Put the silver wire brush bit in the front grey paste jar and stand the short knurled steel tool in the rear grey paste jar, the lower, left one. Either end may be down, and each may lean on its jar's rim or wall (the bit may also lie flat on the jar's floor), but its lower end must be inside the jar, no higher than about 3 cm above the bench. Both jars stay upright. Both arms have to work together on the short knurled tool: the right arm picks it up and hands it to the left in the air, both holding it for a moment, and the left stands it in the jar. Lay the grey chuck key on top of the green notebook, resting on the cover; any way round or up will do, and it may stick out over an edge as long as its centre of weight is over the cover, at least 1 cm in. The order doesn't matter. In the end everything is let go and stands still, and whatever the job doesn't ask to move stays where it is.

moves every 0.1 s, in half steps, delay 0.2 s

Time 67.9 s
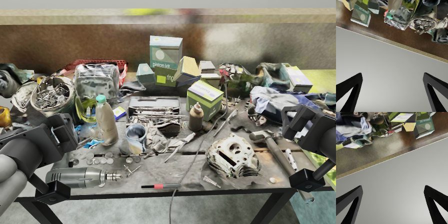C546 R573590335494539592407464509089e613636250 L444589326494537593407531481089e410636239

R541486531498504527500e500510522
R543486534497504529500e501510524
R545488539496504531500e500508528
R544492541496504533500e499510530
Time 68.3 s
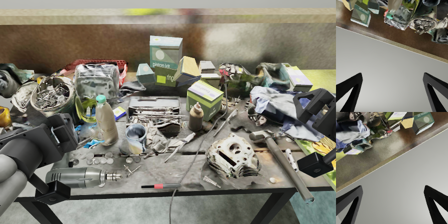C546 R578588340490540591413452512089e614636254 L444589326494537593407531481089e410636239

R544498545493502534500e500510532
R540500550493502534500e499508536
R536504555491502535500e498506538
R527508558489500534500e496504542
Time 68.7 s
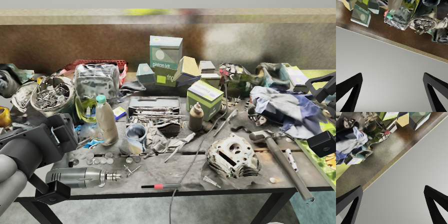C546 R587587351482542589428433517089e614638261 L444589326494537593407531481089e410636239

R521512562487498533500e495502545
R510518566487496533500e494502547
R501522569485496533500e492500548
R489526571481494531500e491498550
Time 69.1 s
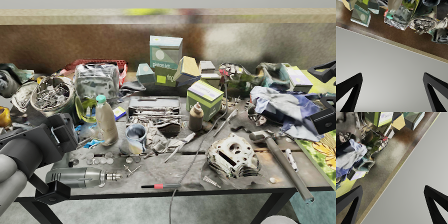C546 R591591363471546584444421524089e614638269 L444589326494537593407531481089e410636239

R475528570480492529500e488494551
R462530569480492524500e486492552
R448536567479490522500e484490552
R436538565476490518500e481486553
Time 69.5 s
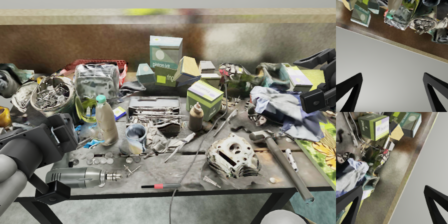C546 R587598378457551575460415535089e612637279 L444589326494537593407531481089e410636239

R425540561474490516500e479482552
R413540552474488511500e478478551
R405544544476486508500e476476551
R398548535475486503500e475474548
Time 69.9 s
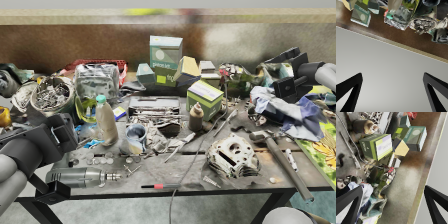C546 R573608390446559561466419548089e609633289 L444589326494537593407531481089e410636239

R393550527475486499500e473470547
R392550518474486494500e472468545
R396552508476486490500e471466542
R401556500477486487500e470466538
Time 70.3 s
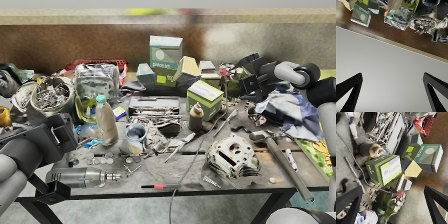C546 R553621397441569542461430560089e604628298 L444589326494537593407531481089e410636239

R407560491479488483500e470464533
R416560484479490481500e469464531
R424560479481490477500e470464527
R436560477484490474500e469462524
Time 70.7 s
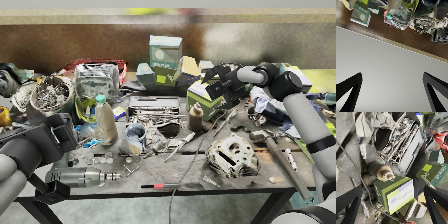C546 R536633396446580526450444567089e599622304 L444589326494537593407531481089e410636239

R446560472487490473500e470464521
R459558473489492474500e472466517
R472556474489494472500e473466515
R482554474491496473500e474468511
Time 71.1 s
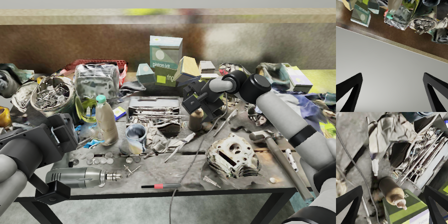C546 R523648390461592510436465569089e593614309 L444589326494537593407531481089e410636239

R488548476493496474500e477470510
R497542480495496474500e477472508
R501538481496496477500e480476507
R507534483498498478500e483478506
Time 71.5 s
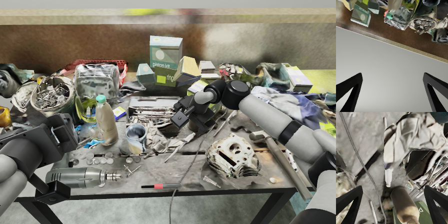C546 R521660384480598503429483569089e589608311 L444589326494537593407531481089e410636239

R510530487499498480500e483482504
R508524490498498484500e486484503
R507518494499498487500e488488504
R504512495500498489500e490490503
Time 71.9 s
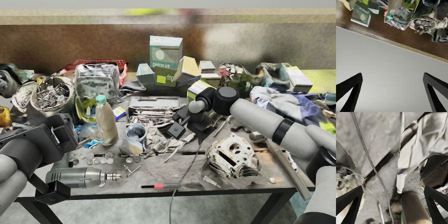C546 R523667381494600500427495568089e586604312 L444589326494537593407531481089e410636239

R500508496500498494500e493494502
R498504499e495498502
R498504499
R498504499
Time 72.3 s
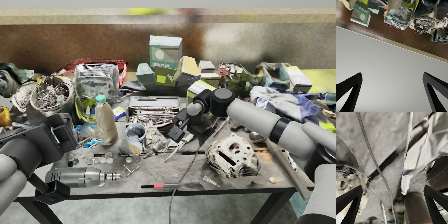C546 R524668380499600500426499568089e585602312 L444589326494537593407531481089e410636239

R496506499
R496504499
R496504499
R496506499
R496506499
R496504499
R496504499
R496504499
R496504499
R496504499
R496504499
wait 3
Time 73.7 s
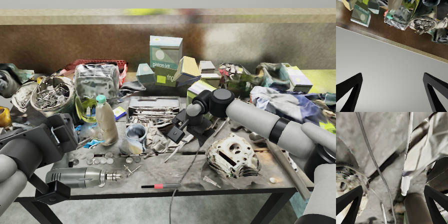C546 R524669380500600500426500567089e584602312 L444589326494537593407531481089e410636239

R500502506
R501500513
R499500513
R496498511
R495498513e483486506
R496498511499500502500e483484504
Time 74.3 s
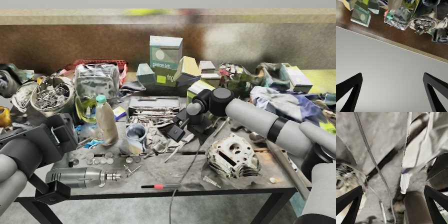C546 R524669382501600500427500568089e583602313 L444589326494537593407531481089e410636239

R496496511499500502493
R490494513501500503493
R491496512501500503495
R493498512501500503486
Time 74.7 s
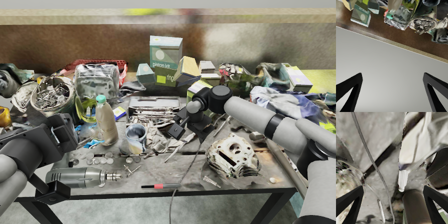C546 R525670384501600500427501569085e580601314 L444589326494537593407531481089e410636239

R494500515499500502486
R496500511499500502493e483490504
R495506507499498502482e483490504
R494506509499498502482
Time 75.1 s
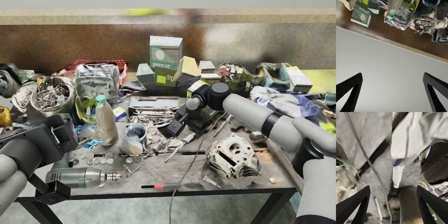C546 R524669387501600500428500569067e578601315 L444589326494537593407531481089e410636239

R492502510501498503490
R491504505501498503486
R492508503501500503486
R494510504501500503492
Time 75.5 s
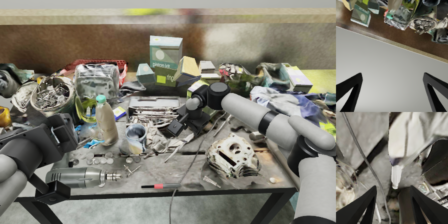C546 R525671388501600500428501569048e576600316 L444589326494537593407531481089e410636239

R495514502
R497516501e490498503
R497514501e490496503
R497514497
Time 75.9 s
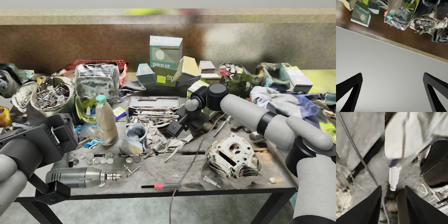C546 R524673389501600501428500569033e576601316 L444589326494537593407531481089e410636239

R490508498
R492510499
R494512500
R496516499
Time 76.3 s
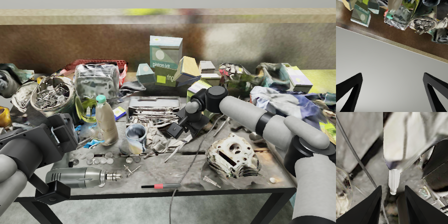C546 R524675390501600501428500569033e575601317 L444589326494537593407531481089e410636239

R497516497
R497516497
R496518499
R496518499
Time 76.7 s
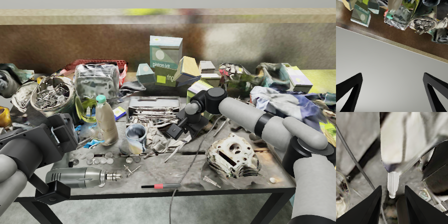C546 R524677390500600501428499569033e574602317 L444589326494537593407531481089e410636239

R497518497
R497518497
R497516497
R497518497
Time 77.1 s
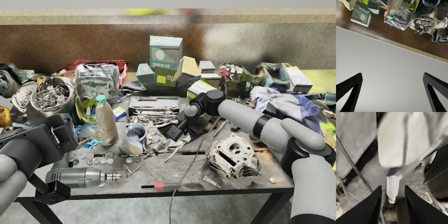C546 R524680390500600501428499570033e574603317 L444589326494537593407531481089e410636239

R497518497
R497516497
R497510497497498501466
R496506499497498501466
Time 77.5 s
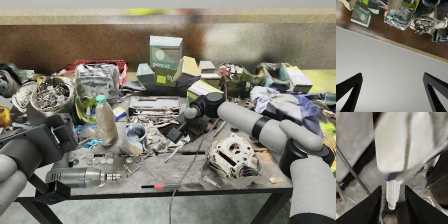C546 R524682390500600501428499570033e574605318 L444589326494537593407531481089e410636239

R496504499499500502480
R497504497500500500486
R497502497499498502486
R499504497499500502486
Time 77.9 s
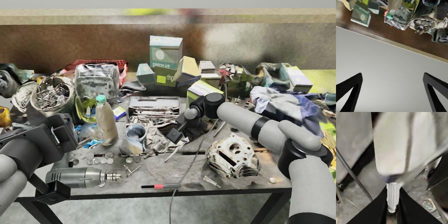C546 R524683390500600501428500569015e573605318 L444589326494537593407531481089e410636239

hold
R499504497
R499504497
R499504497
R497502497
R497502497
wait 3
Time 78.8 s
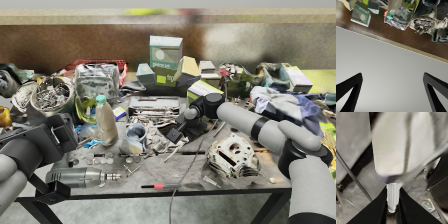C546 R524683390500600501428499569015e574605317 L444589326494537593407531481089e410636239

R514500486 L506504507499502497500
R530498473 L512508513498504495500
R540482470 L522514521495508491500
R543464478 L525520529493508491500
R529446488 L531524536491510490500
R514430497 L538528541490512487500
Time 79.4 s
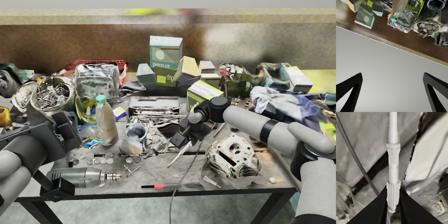C546 R527682384499600500427499568015e579603315 L446591328498538592408535484089e409635239

R500424485499504504490 L537526538490512487491
R495426470496510511490 L533526537491510490491
R498438473496510509490 L525520529492508493495
R494444483492516514490 L531524531491510490494
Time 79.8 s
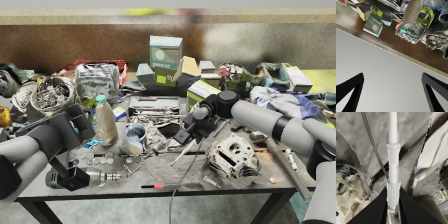C546 R528672379497600497428500570015e583597311 L453595336509544590410542488083e408632242

R482446480486522520490 L536526540493512486494
R473446487486522525490 L538532545491512486491
R472452493486522525490 L541532542488512487494
R472458500483522526490 L541530542488512487490
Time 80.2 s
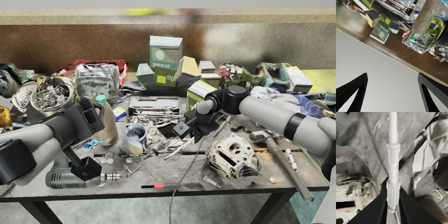C546 R525663374483598490437498578015e587593308 L459599343519547586413549492073e406628245

R470464501483522526490 L539528543490512487493
R468468505483522526490 L534528546491512486489
R470466512483524526490 L536528546491512486493
R468464515485524526490 L536530544491512486488
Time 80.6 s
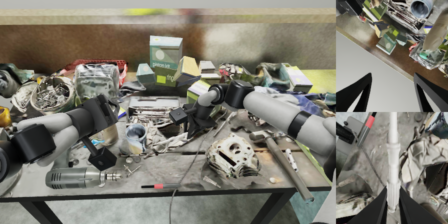C546 R518656372464591482450497586015e588594307 L467605351531551580418557496059e404622250

R464464514485522526490 L534528544490512487492
R475476509492512516490 L519518527492506493500
R477476510492512516490 L516516524494506493495
R470470510488516519490 L519518527495508490495
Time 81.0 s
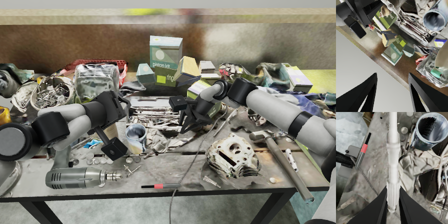C546 R513651374447582479463500593015e589596308 L473610359542552574423564499046e404616256

R474470511491514518490 L518520526495506491500
R475474509492510514490 L513516520494504493500
R477474508492510514490 L510510517496504494500
R477474508495510513490 L507510514496502494500
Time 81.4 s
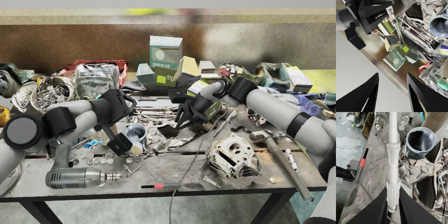C546 R508648375436574479472504596015e589598309 L477613364549553570427568500041e404612261

R483476506496508511490 L506510511
R487478506497506507490 L503506510497502497500
R487478506497506507490 L503506510
R484476502497506507490 L505506509497502497500
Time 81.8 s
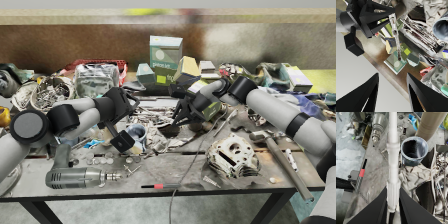C546 R506645376429568480478507597015e589599309 L479614366551553568428570500041e404610263

R482476502498504510490 L508510507
R487478501500502506490 L503508508497502497500
R494484504 L500506504
R495486502
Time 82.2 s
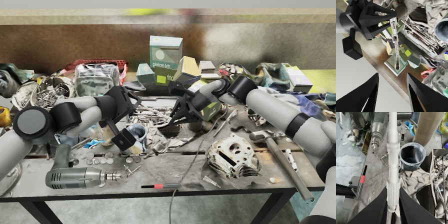C546 R504644376426564480482509598015e589599309 L480615367552553567429571500041e405608265

R495486502
R495486502
R495486502
R495486502
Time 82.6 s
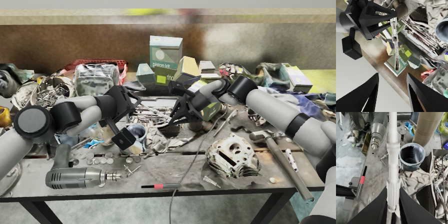C546 R504644376425564480482509598015e589600310 L480615368553553567430571500041e405608265

R496488500
R496492500
R497494501
R497496501
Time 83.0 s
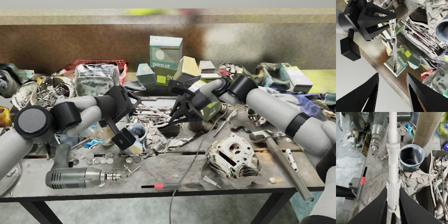C546 R503643376425563481482509598015e589599310 L480615368553553566430571500041e405608265

R497496501
R497496501
R499496502
hold
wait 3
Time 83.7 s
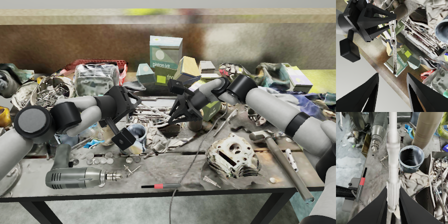C546 R503642376425563481482509598015e588599310 L480616368553553566430571500041e405608266

L509508510
L518518520
L520524525
L516520524
L512514520
L509512516
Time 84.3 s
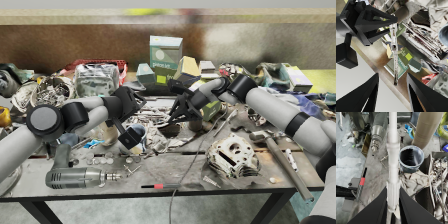C546 R503642376425563481482508598015e588599310 L483619371554553565430572500041e406606269

L504506512
L503506510
L502506512
L504508512
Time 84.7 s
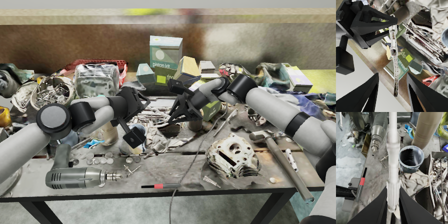C546 R503642376425563481482508598015e588599310 L485621373554553565430572500041e407604271

L506508513
L505506510
L501504509502498501460
L498500506502498501460e500488500
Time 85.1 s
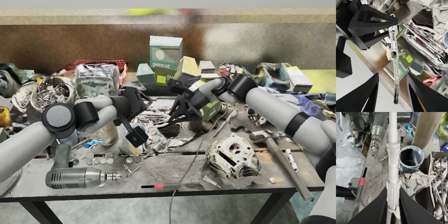C546 R503642376425563481482508598015e588599310 L487622375554553565430572500041e407603273

L496498505502498501474e500488500
L499492502504500501486
L500492500504500501486
L499494502503498503486
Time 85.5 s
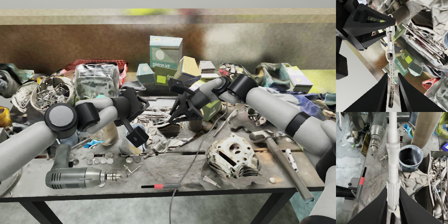C546 R503642377425563481483508598015e588599310 L487624376554553565431572499014e408602274

R499502497 L500494500
L500494500
R499502497 L500494500
L500494500
L500494500
